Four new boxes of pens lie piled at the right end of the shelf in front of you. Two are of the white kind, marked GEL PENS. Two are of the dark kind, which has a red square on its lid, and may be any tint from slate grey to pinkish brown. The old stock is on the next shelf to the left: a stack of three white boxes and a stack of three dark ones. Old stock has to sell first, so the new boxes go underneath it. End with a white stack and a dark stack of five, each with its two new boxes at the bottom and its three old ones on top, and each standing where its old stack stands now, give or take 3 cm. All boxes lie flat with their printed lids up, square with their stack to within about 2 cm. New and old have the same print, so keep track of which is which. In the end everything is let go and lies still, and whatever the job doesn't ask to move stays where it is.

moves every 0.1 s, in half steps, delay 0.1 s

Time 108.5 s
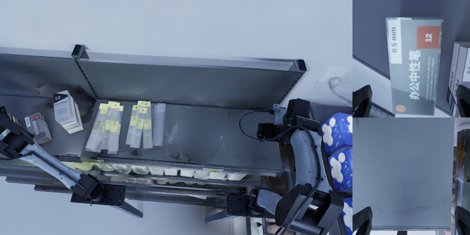C562 R595699337500595531600502494091 L312708346489599510587505550091

L500494500
hold
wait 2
L498516500
L495532503500502498500
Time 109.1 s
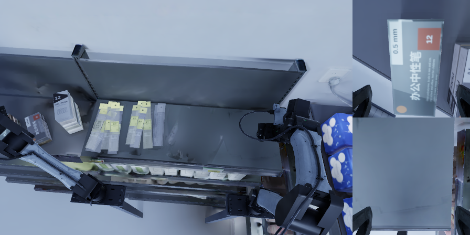C562 R595699337500595531600502494091 L312708346488599510587505550091

L496556501497500494500
L496570501495500491500
L498590500494500487500
L501600496492500485500
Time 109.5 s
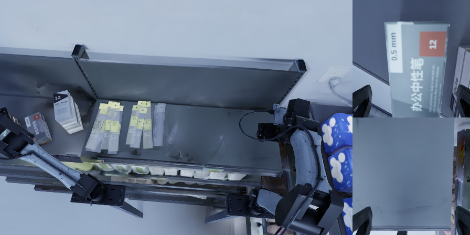C562 R595699337500595531600502494091 L311714347489599510587505549091

L503598494492500485500
L505590497492500487500
L509576495493500489500
L513562494497500494500
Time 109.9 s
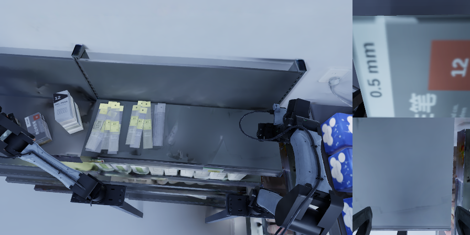C562 R595699337500595531600502494091 L311727346496600506587501549091

L511540495
L506520497
L498494502
L500494500
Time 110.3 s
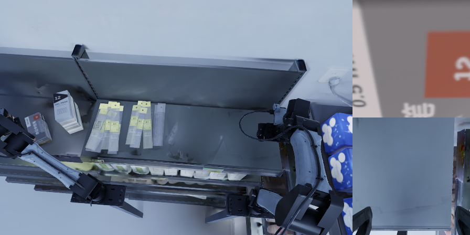C562 R595699337500595531600502494091 L312735346498600505587499549091

L502492498
L502492498
L502492498
L502492498
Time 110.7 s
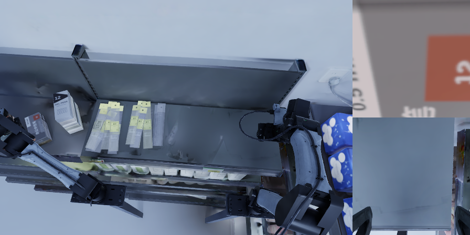C562 R595699337500595531600502494091 L312735346498600506587499549091

L502492498498500500460
L502492498498500500460
L500496498498500500466
L500504500498500500476
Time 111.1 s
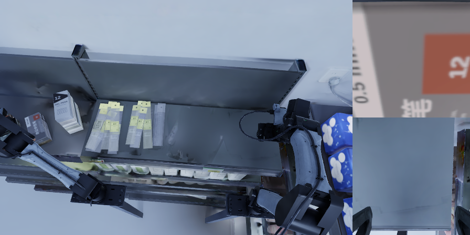C562 R595699337500595531600502494091 L312733346498600506587499550066

L498504500500500500476
L498504502500500500476
L498486502
L498468502
L498440502501500504490
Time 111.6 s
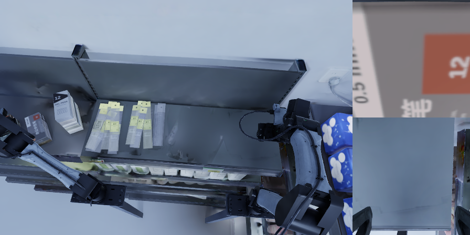C562 R595699337500595531600502494091 L312733346498600505587499550066

L496418501505500509490
L498418502505500509490
L498410502507500511490
L491410505508500515490
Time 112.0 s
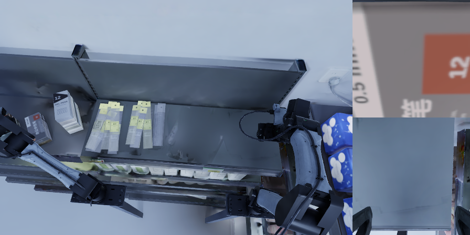C562 R595699337500595531600502494091 L313730345500600504587498550066

L489418507508500515490
L489428507508500513490
L491440507507500511490
L491444507507500511490
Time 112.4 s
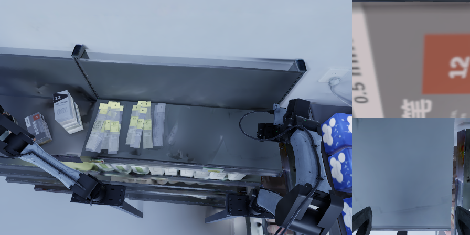C562 R595699337500595531600502494091 L313727345498600505587499550066

L489444507507500511490
L489446507507500511490
L489454507507500511490
L493472505503500506490
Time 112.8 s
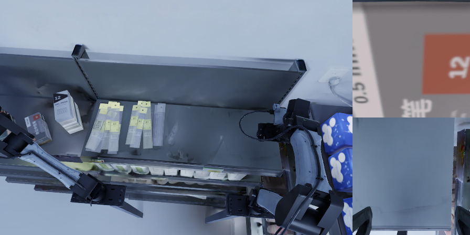C562 R595699337500595531600502494091 L312722346495600506587501550066

L498494502
L502514500
L502522498
L502522498
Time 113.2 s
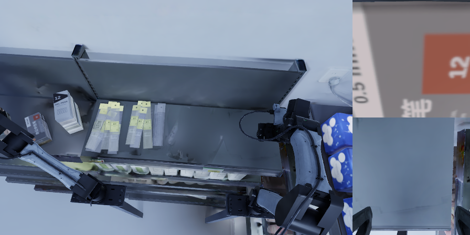C562 R595699337500595531600502494091 L312717346492599508587503550066

L502522498
L502522500
L502522500
L502520500
L502518500
L502512500
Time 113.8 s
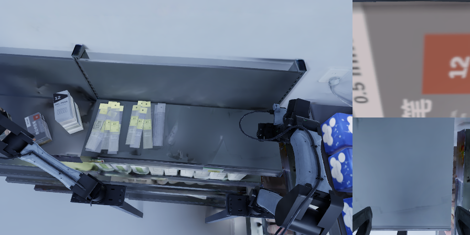C562 R595699337500595531600502494091 L312718346494600507587502550066

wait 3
L504480501
L510462501502500502490
L529444506500500500490
L545426508500500498490
